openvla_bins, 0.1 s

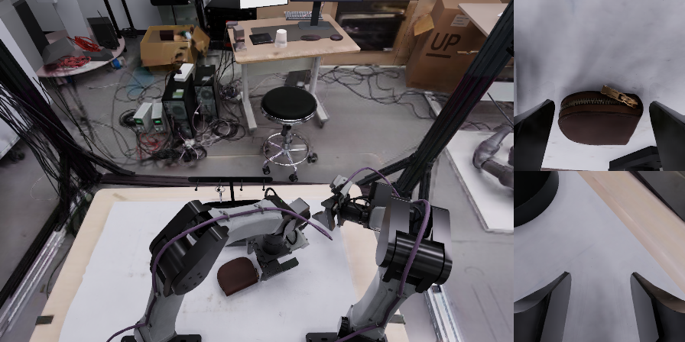R 204 126 877, -76 -19 61, 59 -61 54, 55. L 4 272 790, -6 67 74, 42 69 -59, 86. Camera 809, -1 -65 -76

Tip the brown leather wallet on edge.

128 128 128 128 128 128 164 126 129 128 128 128 128 255
